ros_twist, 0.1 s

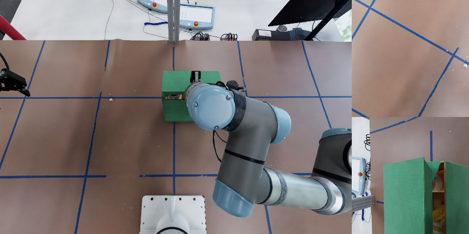R 476 -77 289, 59 -1 -81, -81 1 -59, 25. L 427 491 326, 1 0 -100, 48 -88 0, 88. Camera 188 -8 796, 35 -1 -94, -2 -100 1

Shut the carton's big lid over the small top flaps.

right_twist: {linear: {x: -0.020, y: -0.001, z: -0.003}, angular: {x: 0.00, y: 0.00, z: 0.00}}
right_gripper: {position: 0.024}
left_twist: {linear: {x: 0.000, y: 0.000, z: 0.000}, angular: {x: 0.00, y: 0.00, z: 0.00}}
left_gripper: {position: 0.087}
